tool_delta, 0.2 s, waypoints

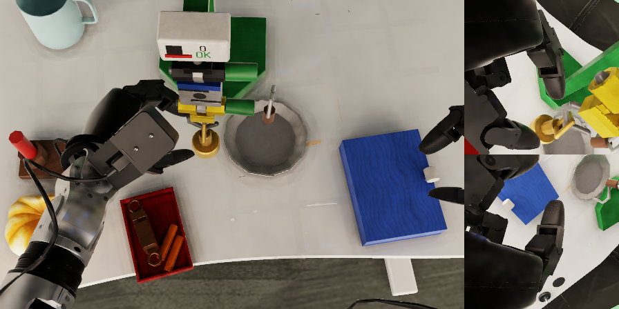R 217 592 201, -71 70 -6, -8 0 100, 38, tips 2 58 132, 0 107 127, -44 44 62. L -59 659 273, 74 66 9, 6 7 -100, 42, tips 15 -55 132, 14 -104 134, -33 -36 59. Camera 777, 0 94 35, 100 0 0

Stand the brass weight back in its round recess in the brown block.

R500500500500500500506t500501500i500500500m500500500 L500500494500502498506t500500500i500500500
